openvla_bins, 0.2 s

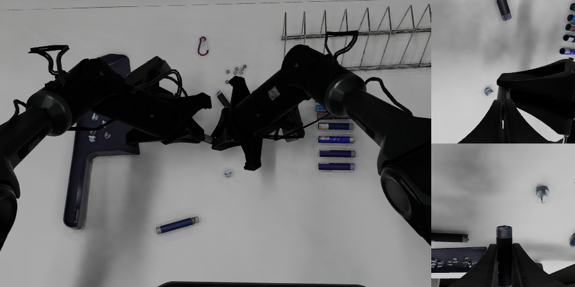R 8 -4 880, -56 43 71, 13 89 -44, 11. L -32 -16 847, 62 28 73, 77 -36 -52, 2. Camera 863, -8 -41 -91

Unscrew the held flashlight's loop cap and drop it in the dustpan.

131 129 129 128 129 128 0 121 125 123 126 125 124 0
